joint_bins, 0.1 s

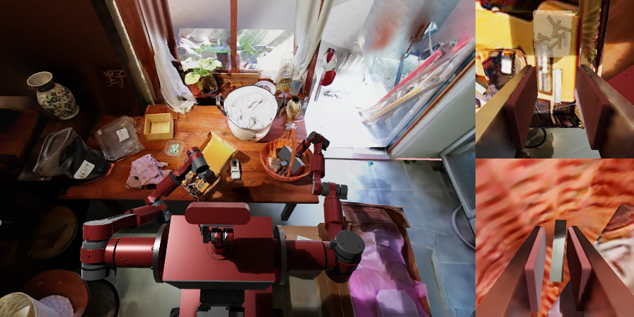R joints 157 -78 -90 -14 35 111 -128, 531 -284 23, -38 55 -74, 85 52 -6, 16. L joints -119 -103 141 -101 -17 123 -25, 448 132 104, 5 -4 -100, -60 -80 1, 28. Camera -160 -45 1350, 51 0 -86, 1 -100 1

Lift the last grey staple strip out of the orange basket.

128 128 128 128 128 128 128 42 127 128 128 128 128 129 128 78
